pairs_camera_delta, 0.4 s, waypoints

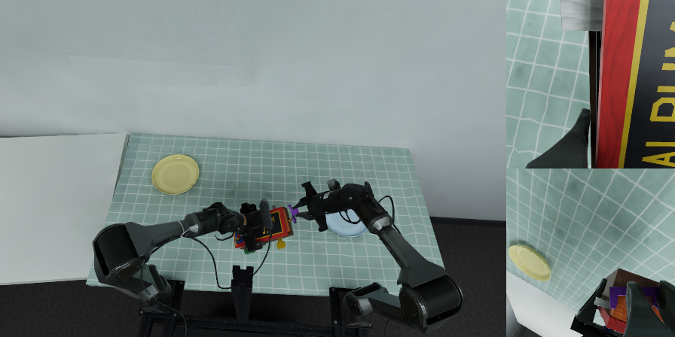R 139 127 894, -51 29 81, 33 93 -12, 16. L 19 195 936, 45 31 84, 14 90 -41, 87. Camera 1025, 3 -53 -85

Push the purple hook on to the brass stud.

R: position x=-1 y=+0 z=+2 rotation rx=-0.2 ry=-0.1 rz=+0.9 grip=-15 | L: position x=+0 y=+0 z=+0 grip=-13
